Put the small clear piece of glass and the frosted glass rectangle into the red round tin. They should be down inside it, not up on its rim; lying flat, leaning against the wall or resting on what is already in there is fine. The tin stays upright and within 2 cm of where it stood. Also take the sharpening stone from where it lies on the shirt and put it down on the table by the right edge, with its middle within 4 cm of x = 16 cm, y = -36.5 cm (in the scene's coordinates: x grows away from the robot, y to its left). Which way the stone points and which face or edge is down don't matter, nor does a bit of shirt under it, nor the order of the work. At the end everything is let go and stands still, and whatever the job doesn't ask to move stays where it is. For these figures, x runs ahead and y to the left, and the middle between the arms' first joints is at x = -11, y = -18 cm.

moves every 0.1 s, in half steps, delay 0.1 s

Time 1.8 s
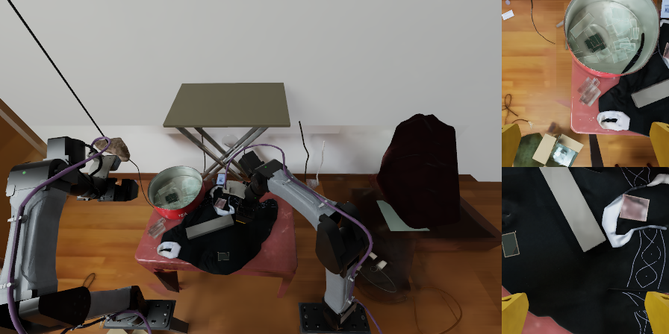C548 R474675356453588500498498600081 L394636345502589546600499498093

R382536485495428505500
R422526473491444502500
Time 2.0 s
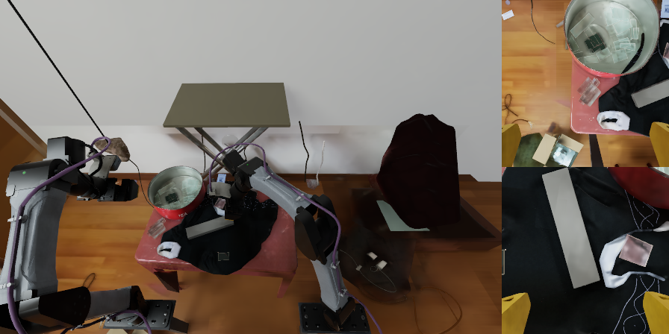C548 R464679358452588495481496598081 L394636345502589546600499498093

R450518467490458500500
R483510461486472499500
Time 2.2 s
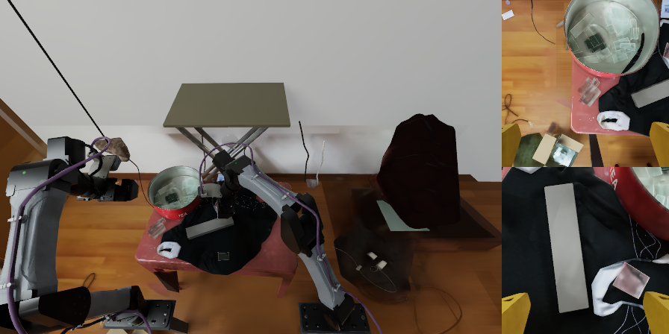C548 R460680358453588491474495596081 L394636345502589546600499498093

R494502466486482499500
R500502467486490499500
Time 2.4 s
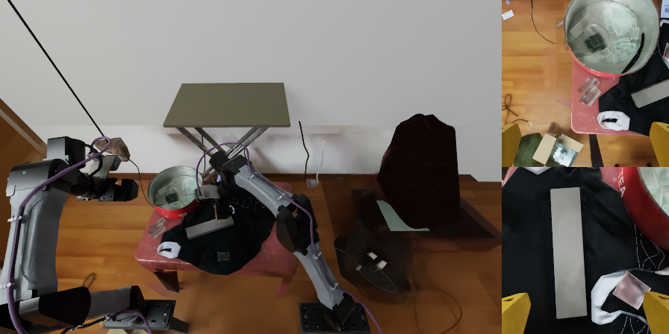C548 R460680357454588489469496595081 L394636345502589546600499498093

R499504469486492499500
R499506471486494499500
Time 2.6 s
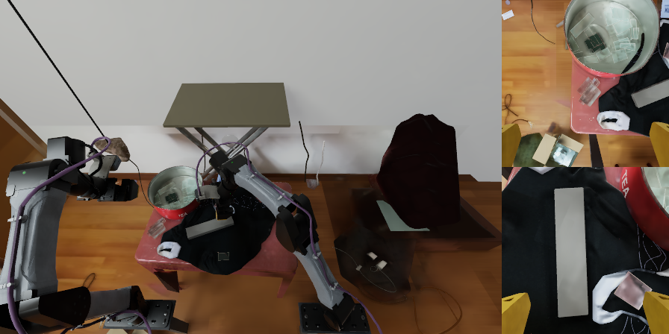C548 R460680357454588489469496595081 L394636345502589546600499498093

R498506473486494499500
R498504477490496500500
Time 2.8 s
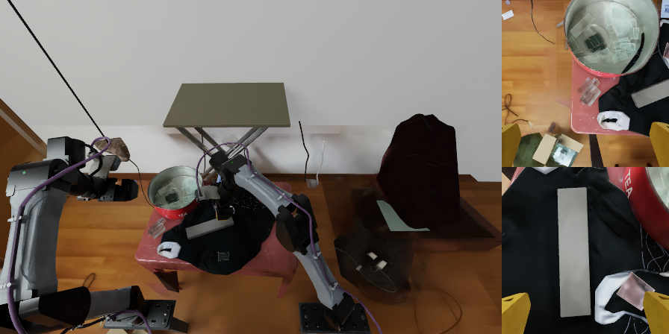C548 R460680355454588486468498595081 L394636345502589546600499498093

R496504483492496500500
R499502489
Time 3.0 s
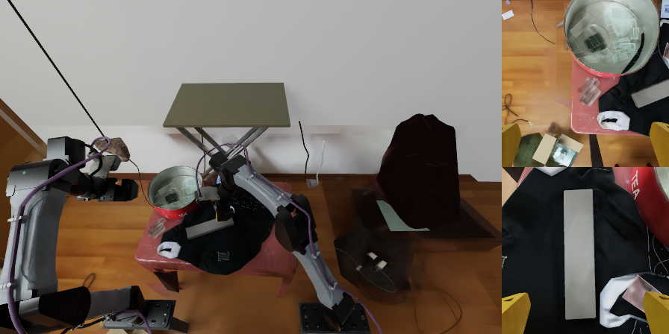C548 R460680354454587483467501594081 L394636345502589546600499498093

R501502496
hold
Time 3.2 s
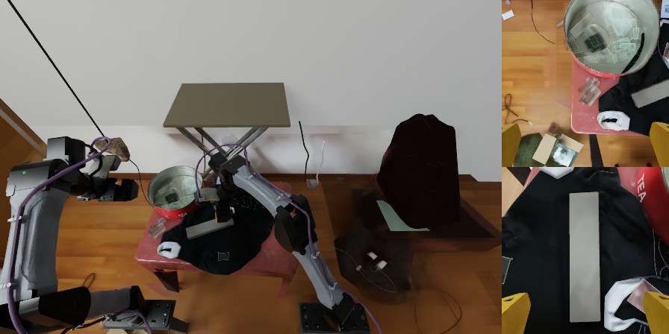C548 R460681353455587482466502594081 L394636345502589546600499498093

hold
R499498504
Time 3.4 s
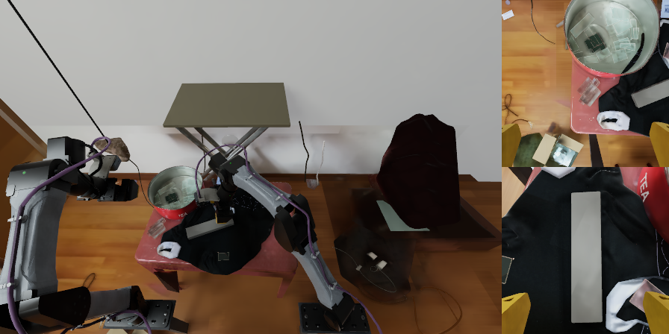C548 R459680353454587482466502594081 L394636345502589546600499498093

R499498504
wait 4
R492516498
R483532494
R468560488502500500492
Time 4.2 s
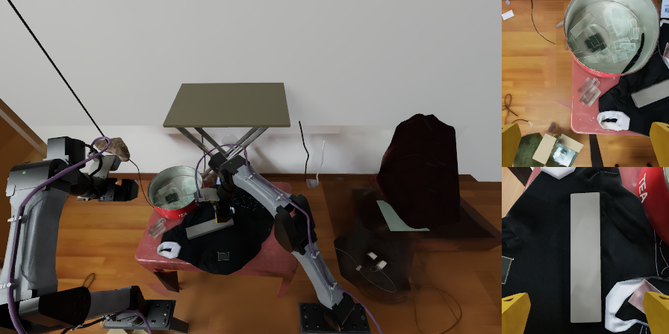C548 R459681353455587482466502594081 L394636345502589546600499498093

R453582480502502500492
R454590485502502500494
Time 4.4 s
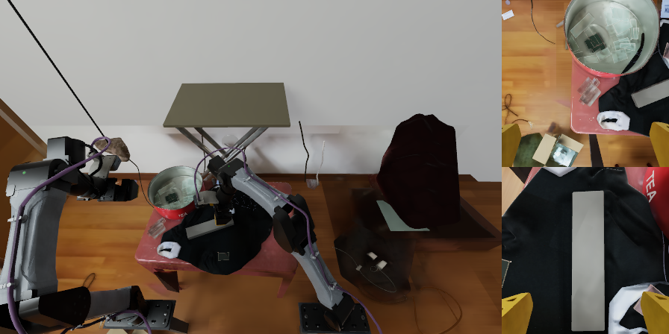C548 R457687350456587480465504594074 L394636345502589546600499498093

R460588496504504501500
R475578508506506501500
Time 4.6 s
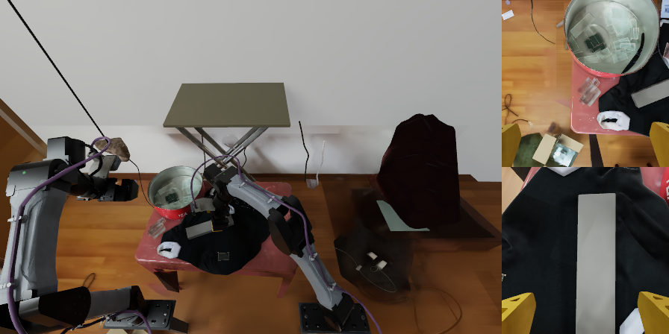C548 R454693348456587479464504593072 L394636345502589546600499498093

R486568513506506501500
R492552515506506501500
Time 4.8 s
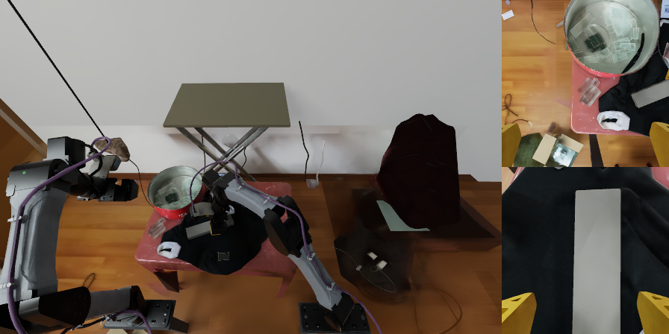C548 R453699348456587479464504593072 L394636345502589546600499498093

R492544515506506501500
R495532511506506501500
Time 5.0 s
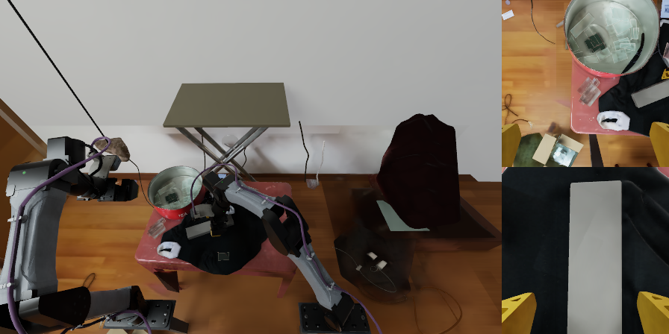C548 R452701348455587480464503593072 L394636345502589546600499498093

R498526508504504499500
R501520506
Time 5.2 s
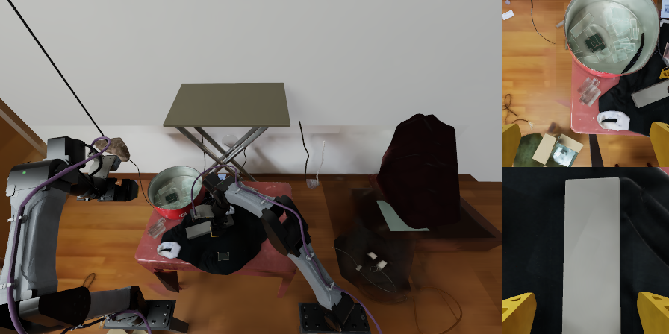C548 R452702349455587480465503593072 L394636345502589546600499498093

R501516506
R501516506
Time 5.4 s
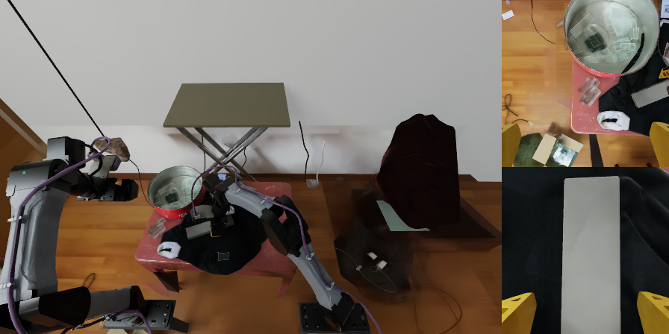C548 R452702349454587480465502593072 L394636345502589546600499498093

R501516504
R503516505
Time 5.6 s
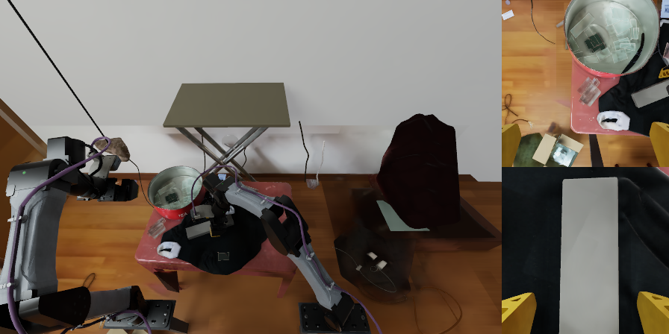C548 R452703349454587481465502594072 L394636345502589546600499498093

R503512503
R501506502
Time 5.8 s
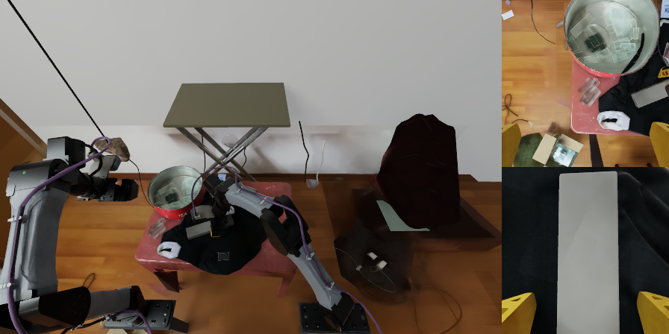C548 R452704349455587482466502594072 L394636345502589546600499498093

hold
hold
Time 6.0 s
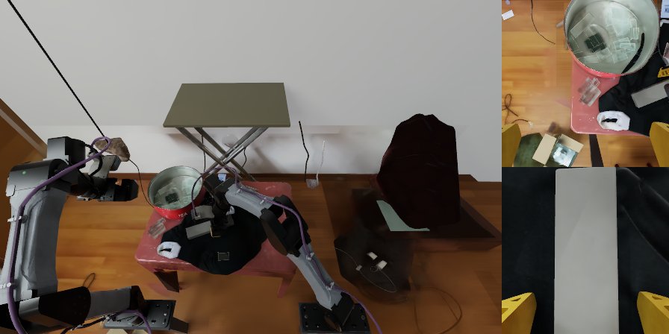C548 R452704350455587482466502594072 L394636345502589546600499498093

hold
hold
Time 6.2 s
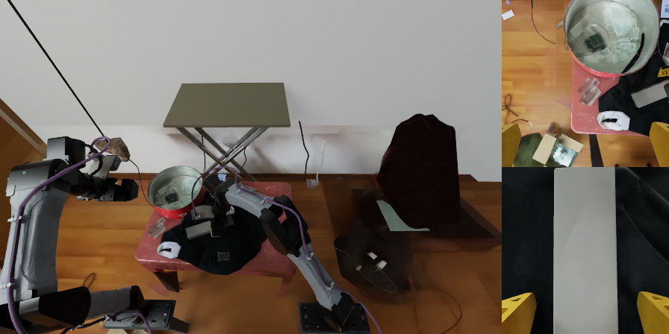C548 R452704350455588482466502594072 L394636345502589546600499498093

R500500498500500500460
R500500498500500500460
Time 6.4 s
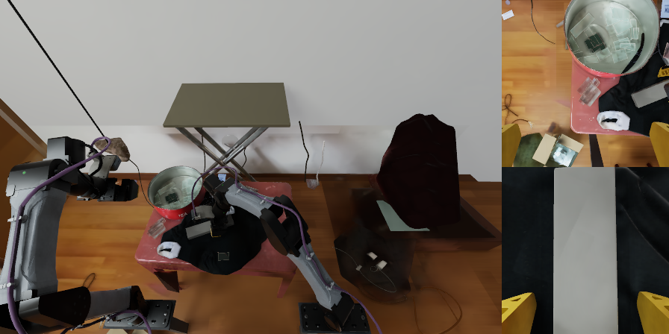C548 R452704350455588482466502594053 L394636345502589546600499498093

R500498498500500500477
R499498498500500502487
